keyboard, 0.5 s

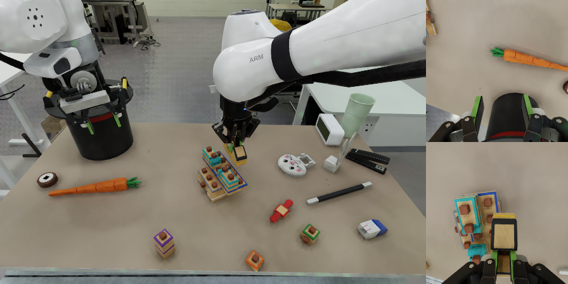R 68 429 520, 1 100 0, 93 -1 35, 13. L -266 340 488, 4 100 7, -89 7 -46, 54. Camera 562, 1 62 78, 100 -1 0

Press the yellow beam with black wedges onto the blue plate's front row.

R> a9 f11 s8 q4 x13
